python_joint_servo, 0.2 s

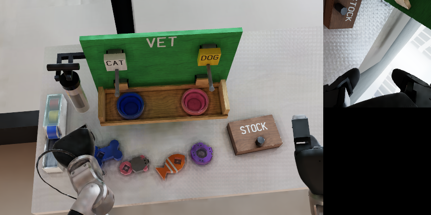R joints 4 -70 48 -29 -40 61 -68, 266 -235 185, 89 -17 -43, 46 49 74, 50, tips -14 52 130, -15 112 127, -47 42 59. L joints -18 29 -32 2 37 55 -3, 309 184 18, 6 -23 -97, 97 25 0, 71, tips 13 43 126, 13 124 134, 45 42 55. Camera 51 56 776, 43 -4 -90, -10 -100 0
right.servo_j([0.065, -1.219, 0.831, -0.499, -0.690, 1.073, -1.191])
right.gripper.move(0.050)
right.move_thumb(-0.014, 0.052, 0.130)
right.move_index(-0.015, 0.112, 0.127)
right.move_middle(-0.047, 0.042, 0.059)
left.servo_j([-0.306, 0.506, -0.556, 0.028, 0.649, 0.956, -0.060])
left.gripper.move(0.071)
left.move_thumb(0.013, 0.043, 0.126)
left.move_index(0.013, 0.124, 0.134)
left.move_middle(0.045, 0.042, 0.055)

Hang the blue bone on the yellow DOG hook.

right.gripper.move(0.048)
right.move_index(-0.015, 0.111, 0.127)
left.servo_j([-0.303, 0.487, -0.550, 0.073, 0.640, 0.923, -0.029])
left.gripper.move(0.073)
